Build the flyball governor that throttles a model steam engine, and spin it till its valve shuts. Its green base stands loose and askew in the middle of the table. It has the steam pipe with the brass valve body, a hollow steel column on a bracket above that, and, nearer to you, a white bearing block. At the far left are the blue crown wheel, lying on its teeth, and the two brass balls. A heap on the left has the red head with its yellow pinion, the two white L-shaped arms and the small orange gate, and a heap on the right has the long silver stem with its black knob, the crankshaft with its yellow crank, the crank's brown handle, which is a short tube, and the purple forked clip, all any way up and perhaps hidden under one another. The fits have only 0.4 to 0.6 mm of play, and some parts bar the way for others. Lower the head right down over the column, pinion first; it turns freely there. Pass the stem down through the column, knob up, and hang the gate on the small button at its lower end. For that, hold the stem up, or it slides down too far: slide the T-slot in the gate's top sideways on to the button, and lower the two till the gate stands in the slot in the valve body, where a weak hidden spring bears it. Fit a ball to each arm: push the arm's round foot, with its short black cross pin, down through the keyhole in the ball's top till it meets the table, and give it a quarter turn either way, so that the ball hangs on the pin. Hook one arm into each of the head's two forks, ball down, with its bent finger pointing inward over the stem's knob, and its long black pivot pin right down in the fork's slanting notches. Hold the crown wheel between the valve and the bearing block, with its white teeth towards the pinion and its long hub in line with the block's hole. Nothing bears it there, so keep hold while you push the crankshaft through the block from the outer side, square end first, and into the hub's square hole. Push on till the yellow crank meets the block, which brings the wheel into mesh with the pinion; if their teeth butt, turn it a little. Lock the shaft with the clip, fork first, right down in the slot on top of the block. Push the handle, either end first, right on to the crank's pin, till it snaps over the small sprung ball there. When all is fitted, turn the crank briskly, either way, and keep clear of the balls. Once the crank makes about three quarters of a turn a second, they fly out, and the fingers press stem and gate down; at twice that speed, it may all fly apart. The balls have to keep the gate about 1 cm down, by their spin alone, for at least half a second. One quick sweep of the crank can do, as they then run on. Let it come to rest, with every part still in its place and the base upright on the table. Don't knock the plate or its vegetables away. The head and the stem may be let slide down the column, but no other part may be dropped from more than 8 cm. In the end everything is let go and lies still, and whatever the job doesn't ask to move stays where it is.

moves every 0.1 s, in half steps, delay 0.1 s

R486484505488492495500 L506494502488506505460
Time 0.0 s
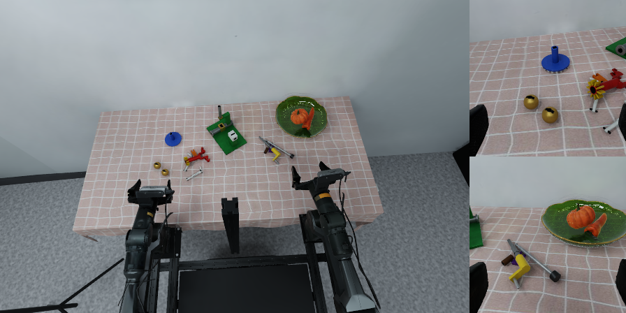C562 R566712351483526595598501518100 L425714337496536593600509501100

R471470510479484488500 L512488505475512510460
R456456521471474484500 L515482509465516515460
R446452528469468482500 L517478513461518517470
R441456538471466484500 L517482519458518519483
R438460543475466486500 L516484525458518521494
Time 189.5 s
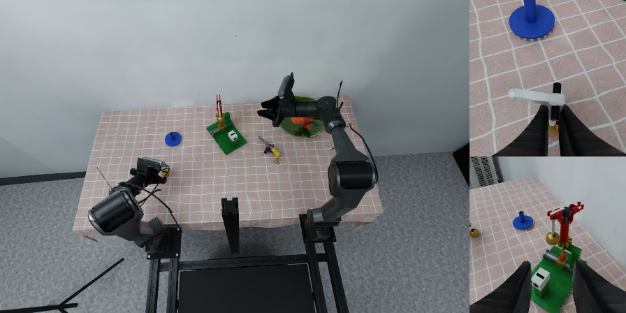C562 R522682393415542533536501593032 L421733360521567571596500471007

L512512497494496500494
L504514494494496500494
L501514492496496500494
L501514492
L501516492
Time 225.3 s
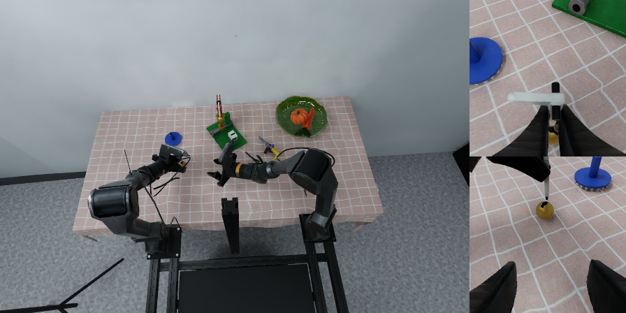C562 R474732360420550532538501593055 L441733372531568566591499458006

R444524526483508481500 L457474509500480502494
R440538523480510474500 L433484511498470504494
R440544521478514470500 L417494510498464504494
R440542519479516466500 L411500507498462504494
R443536516479520466500 L411500505498462504494
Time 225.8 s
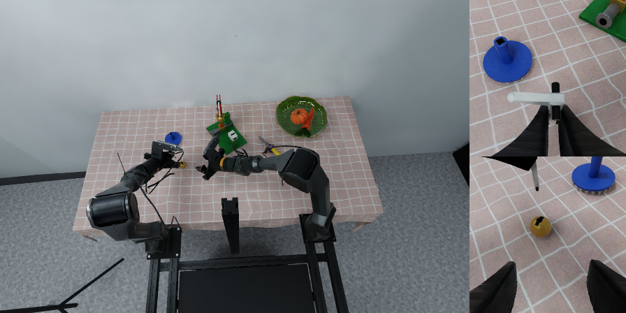C562 R461734365428561532544505590055 L432728374522567570596500471006

R447532514477526466500 L411500503498460504494
R455526509477530466500 L410498497498462504494
R461522507481532466500 L410498493498462504494
R472518500483532467500 L411498489496462504494
R480514496484532469500 L415500487496464502494
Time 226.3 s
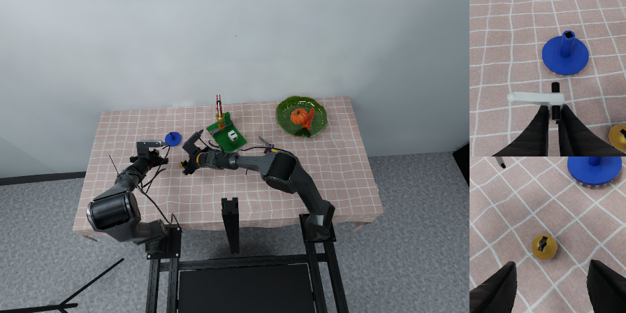C562 R448735368448578534562507578055 L414727374502568574600500498006

R494516496490524475500 L437502489496472502494
R498518494490524477500 L447502486498476502494
R498520494492524479500 L451502486498478502494
R498520494492524479500 L453502484496478502494
R504520494495516484500 L467506487496484502494
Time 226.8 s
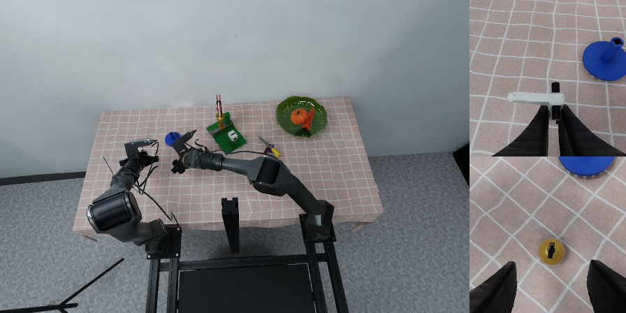C562 R444735367463586536575504566055 L404727373490568573599499514006

R506526500497510486500 L479504490496490502494
R508530507499504490500 L485504493496494502494
R505532508501502492500 L488504493496496504494
R505532508501502492500 L490504493
R501530510501502492500 L490504493
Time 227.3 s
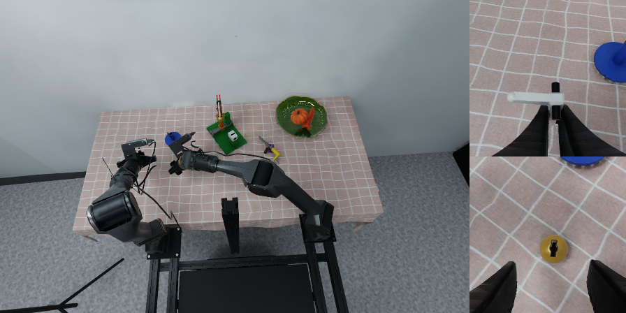C562 R443738367468587536578503563055 L402727372488568572598499518006

R501528510500502494500 L492504495
R505524508500502494500 L496502498
R508520507500502494500
R508516505500500494500
R508514505500500494500
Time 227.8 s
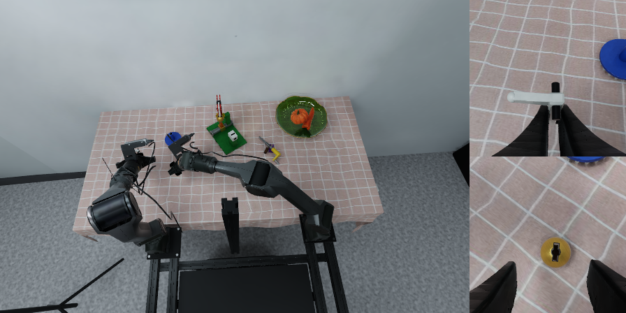C562 R442740367468588536578503563055 L401727372486569571598500519006

R508512505500500494500
R508512505
R508512505
R508508505
R506504504
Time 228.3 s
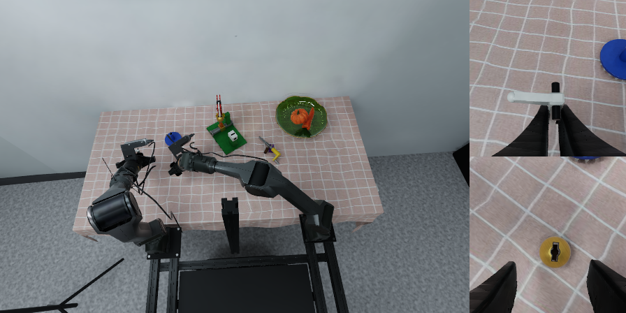C562 R442742367469588536578501563055 L401727372486569571598500519006

R504500504
hold
hold
hold
hold
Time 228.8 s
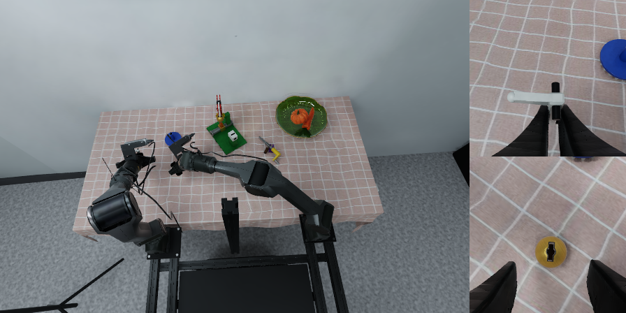C562 R443742368470588536578501562055 L401727372486569571598500519006

R496514506
R491526509
R489532511
R489530511
R489516507
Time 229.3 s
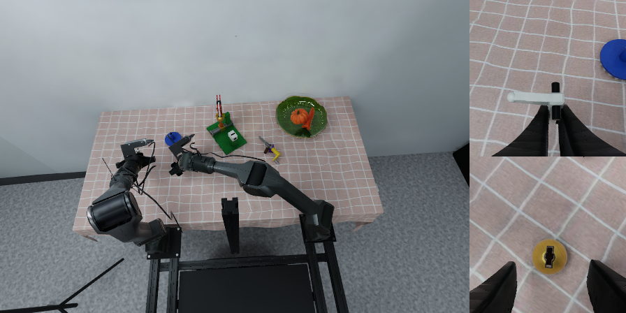C562 R442747369472589536578500562055 L401727372486569571598500519006

R487510507
R487508507
R487510507
R488512505
R488512505
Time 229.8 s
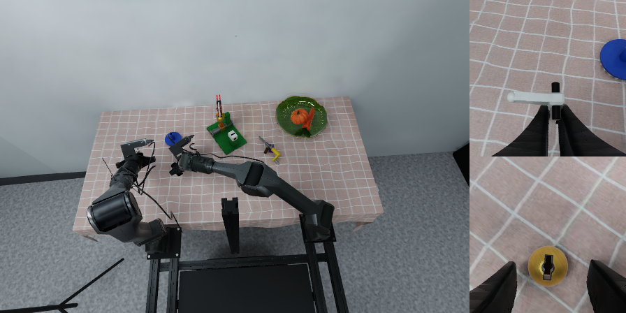C562 R441750371472589536578499562055 L401727372486569571598500519006

R488508505
R490502503
R490498501
R490496499
R490496499
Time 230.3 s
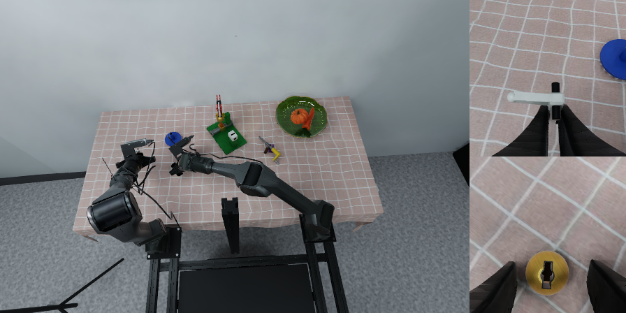C562 R441751372472589536578499562055 L401727372486569571598500519006

R492498499
R494498498
R496498498
hold
hold
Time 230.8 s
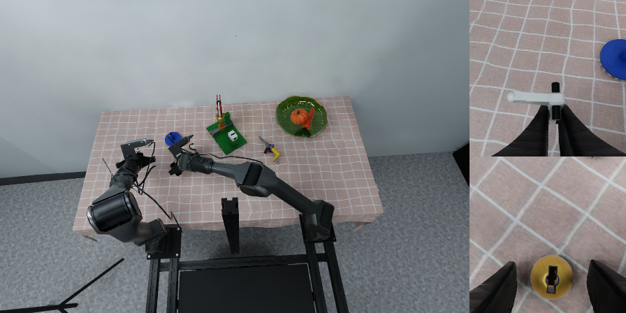C562 R440751372470588537578500563055 L401727372486569571598500519006

hold
R500502498500502500460
R500502498500502500460
R500500498500500500460
R500502498500500500469
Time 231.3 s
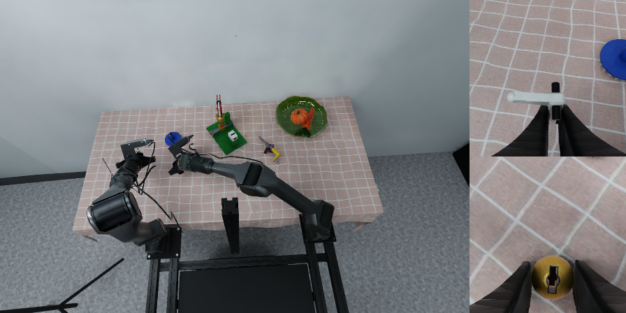C562 R440751372470588537578500563032 L401727372486569571598500519006

R500500498500500500470
R500500498500500500470
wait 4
R502488494
R505474488
R507456488
R505438492
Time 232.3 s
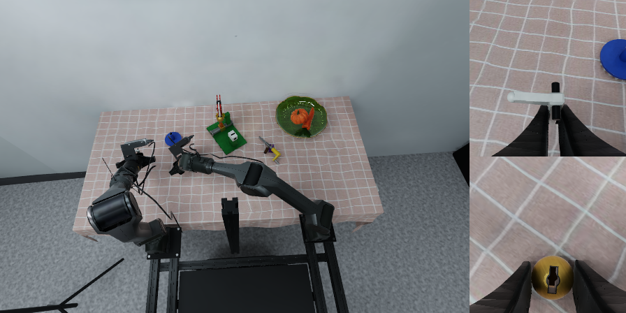C562 R441750371471589536578500562032 L401727372486569571598500519006

R500422494
R498414494
R496430496
R494450496
R492468497
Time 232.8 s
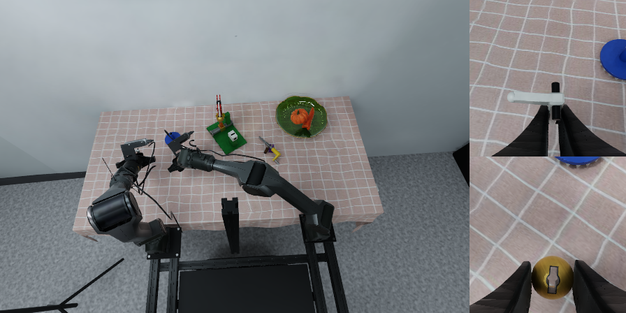C562 R442741370472589537579500561032 L401727372486569571598500519006

R492476497
R492476497
R492476497
R494480498
R496484498
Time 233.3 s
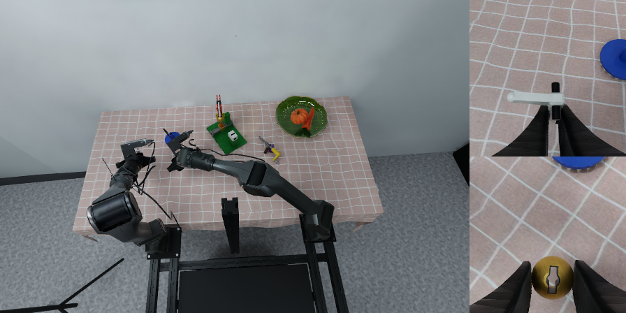C562 R442739370471589536579500562032 L401727372486569571598500519006

R498490500
R498494500
hold
hold
hold
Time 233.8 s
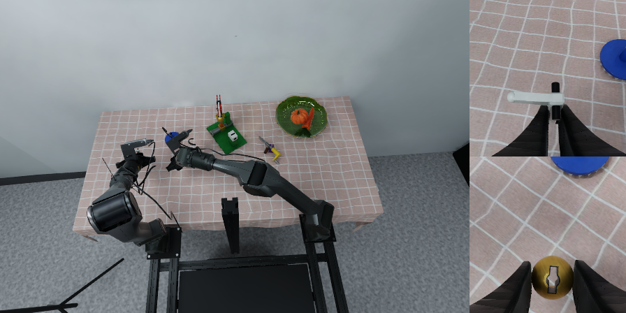C562 R441738370471588537578500562032 L401727372486569571598500519006

hold
R502506502498486496490
R504512502495470492490
R502514504495458490490
R503512510495454492490
R505512514496452494490
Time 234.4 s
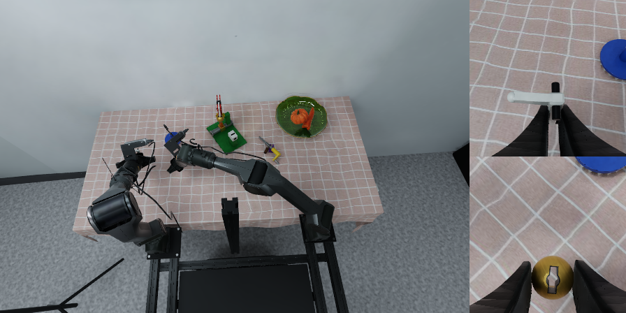C562 R440738368468590529567500575032 L401727372486569571598500519006

R505516512496450494490
R501514512498450498490
R499512512500450500490
R499514512502450504490
R497516514502450506490
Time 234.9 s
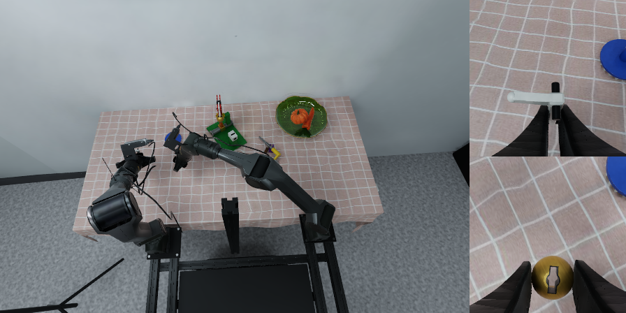C562 R441738370460591513532500595032 L401727372486569571598500519006

R495534514501458508490
R493548515503468508490
R493552513504478506490
R497550512502488504490
R501546510
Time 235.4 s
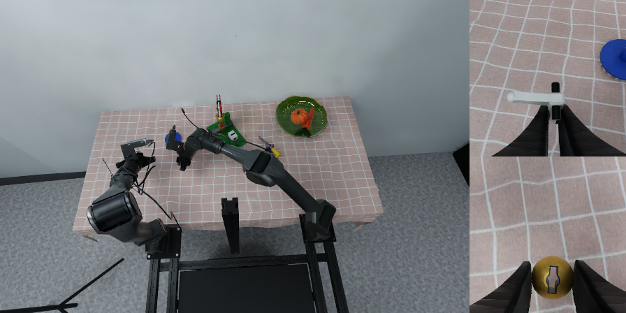C562 R439743371454589504508500600032 L401727372486569571598500519006

R501542510
R501538510
R503536508
R503536508
R503538508
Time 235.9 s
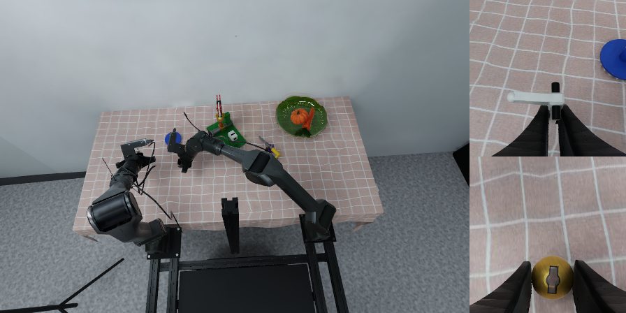C562 R439746371454588504507499600032 L401727372486569571598500519006

R503532510
R503526508
R505522508
R505518508
R503518508
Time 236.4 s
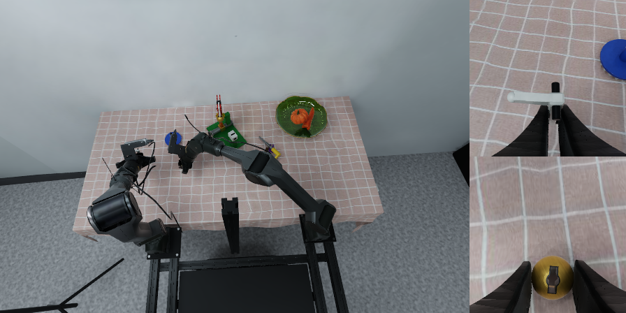C562 R440749371454589504507500600032 L401727372486569571598500519006

R503516510
R503514508
R504512504
R502506502
hold
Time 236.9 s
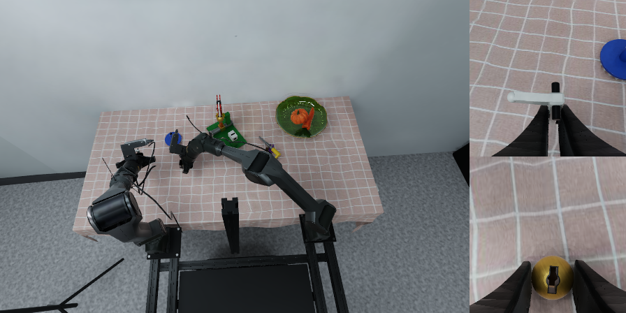C562 R440751373453588504509500600032 L401727372486569571598500519006

hold
hold
R500502500500500500525
R500500500500500500525
R500500500500500500520
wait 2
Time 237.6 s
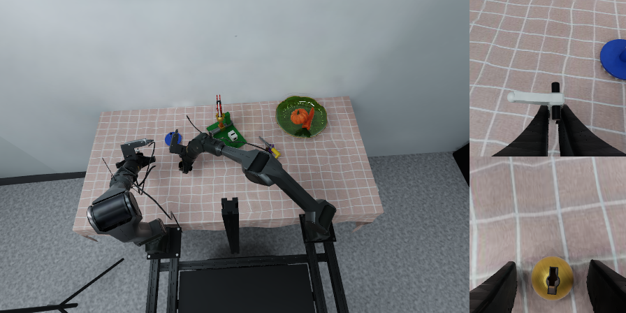C562 R440751373453588504509500600054 L401727372486569571598500519006

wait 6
R514474503500502500500 L520500506500506500494
R528448506502504500500 L539500511502512500494
R532442506 L541500511502512500494
R538448527510514501500 L553500510502516500494
R545464544516522501500 L567502509500518500494
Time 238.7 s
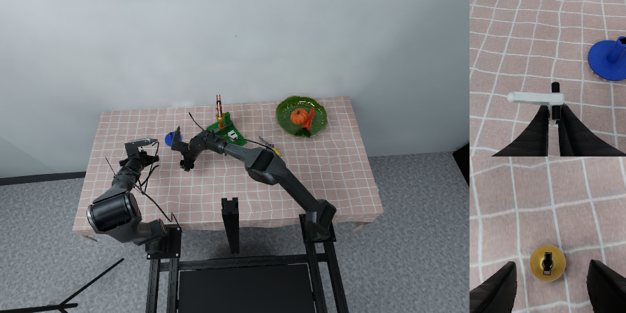C562 R444744374453588506511499599054 L407727374490568573599501513006

R554478560520528504500 L580504506500522500494
R555482568524530506500 L582508502498522500494
R557480571527528512500 L583510496498522500494
R555478566531528516500 L581510492496520500494
R558472555530522524500 L581512486496522500494
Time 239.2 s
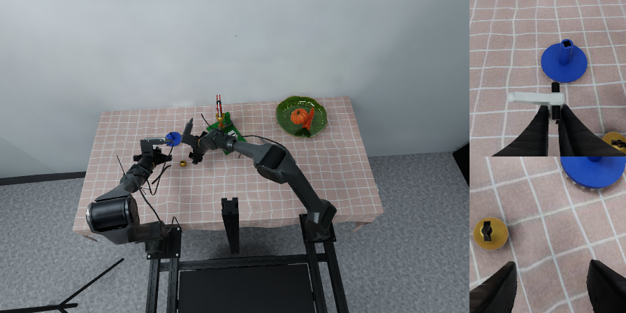C562 R455742386454584528530484594054 L424726376502567574600501497006

R557468542530518528500 L580514482496522500494
R553462512525508534500 L578520480496522500494
R547460488519500540500 L576526478496522500494
R539462459511490541500 L554540480496516500494
R533466440503484540500 L533556485496510500494
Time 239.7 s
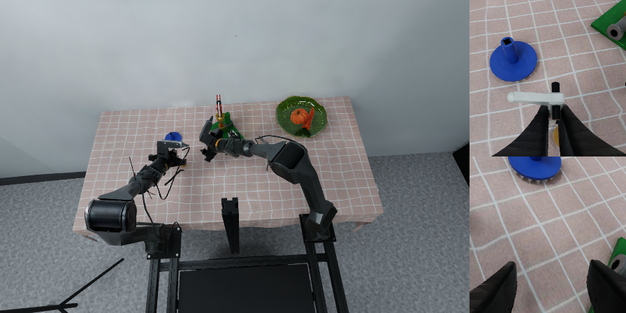C562 R468738388440567544540478589054 L439728374513568572598500482006

R526470428493482536500 L517544491
R520474423490480531500 L508526495
R510478445492486521500 L506512496
R510482451493488517500 L504510494
R512484453493490515500 L505512492
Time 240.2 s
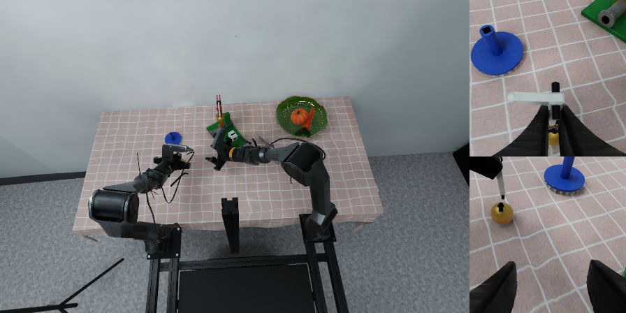C562 R472734376425557534534488593054 L440733373514568572598500480006

R514486453491490513500 L505512492
R509488461491490511500 L504510494
R507488466493492510500 L502506496
R506490470493494508500
R506490474493494508500
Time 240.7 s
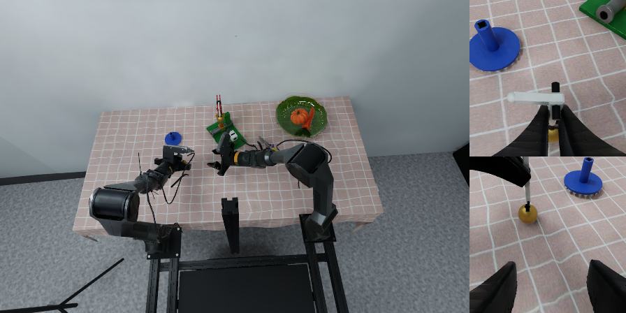C562 R474733369420553527530495595054 L441734373515569571598500480006

R506492476494494506500
R506492476494494506500
R506492474496496506500
R506492476496496506500
R503492482498496506500
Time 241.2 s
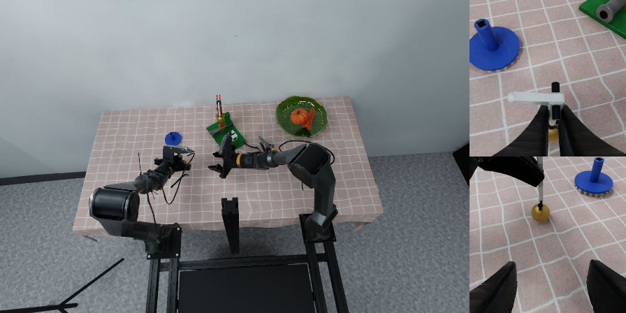C562 R475733365418552523527499596054 L441734372515569571598500480006

R501492488
R501494492
R502494494
R502496494
R502496496
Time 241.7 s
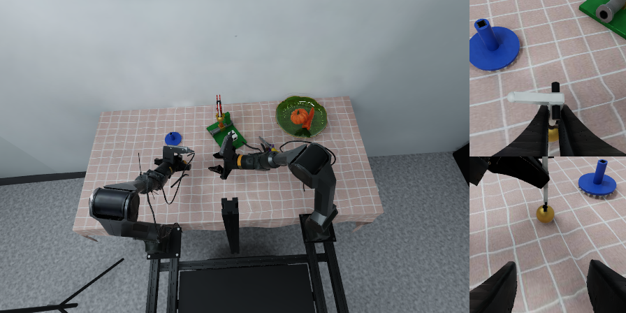C562 R475732365417550523526500596054 L441734372515569571598500480006

R500496496
hold
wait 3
L500502500
L498504498
L498506498
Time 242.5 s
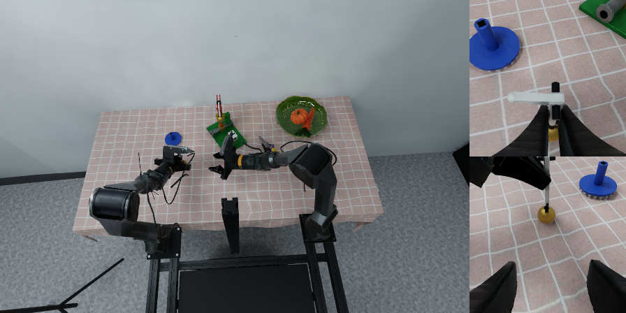C562 R475732364416550522526500597054 L441734372515569571598500479006

L498506498
L498504500
L498504500
L498504500
L498504500
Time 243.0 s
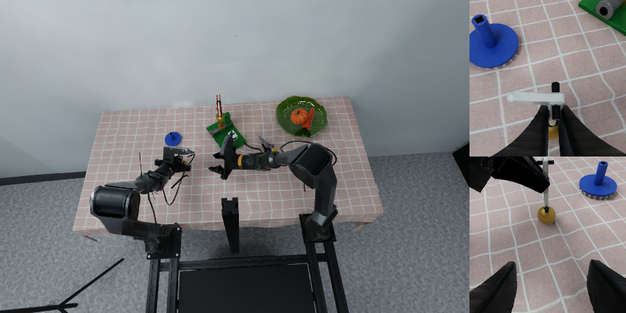C562 R475732364416550522526500597054 L441736372515569571598500479006

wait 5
L498500500
hold
L496500500
hold
hold
hold
L498500502
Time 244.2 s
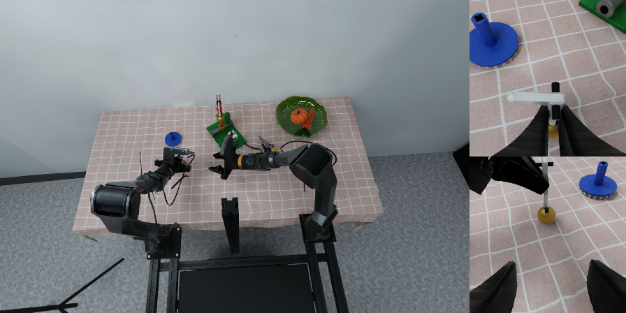C562 R475732364416550522526500597054 L441736372515569571598500479006

L498502502
hold
hold
L500502500
hold
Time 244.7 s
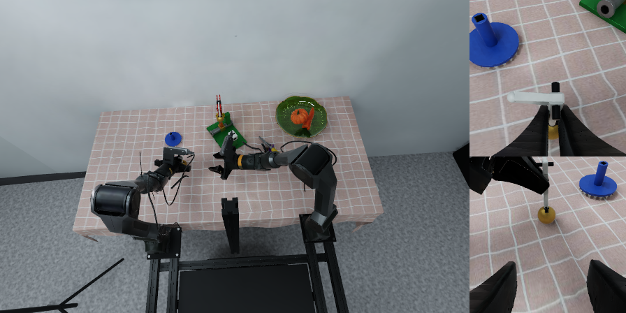C562 R475732364416550522526500597054 L441736372515569571598500479006

L500504500
L500504498
L500504498
L500506500
L500508500
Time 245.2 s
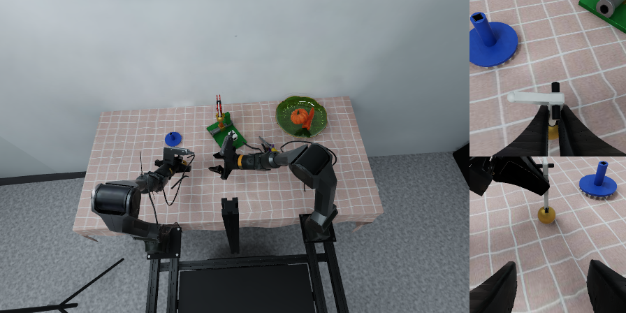C562 R475732364416550522526500597054 L441737372516568571598500479006

L500510498
L500508498
L500506498
L500504498
hold
